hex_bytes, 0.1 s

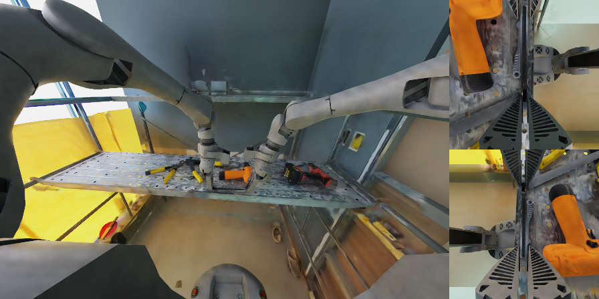R 118 435 481, -32 95 2, 9 0 100, 18. L -68 439 494, 0 100 0, -8 0 -100, 10. Base. Camera 460, 0 42 91, 100 0 0

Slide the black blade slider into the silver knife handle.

800800800800800800FFF82A7F77FD8037F5811F47800800800
